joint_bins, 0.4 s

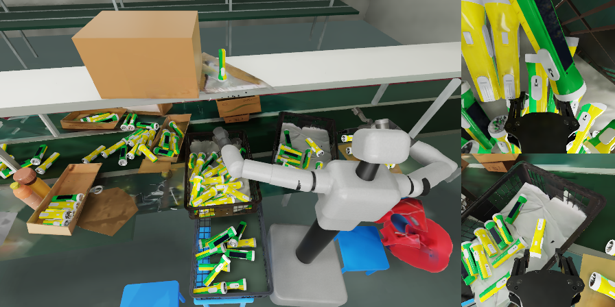R joints 74 57 -71 -99 100 48 -9, 536 -133 219, 52 53 -67, 56 -80 -21, 50. L joints -97 80 118 -63 -29 27 -75, 341 566 58, -2 -19 -98, -66 -73 15, 55. Camera -573 515 1195, 67 3 -74, 5 -100 1

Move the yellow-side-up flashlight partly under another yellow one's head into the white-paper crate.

128 128 128 128 128 128 128 178 131 127 129 128 125 127 132 194
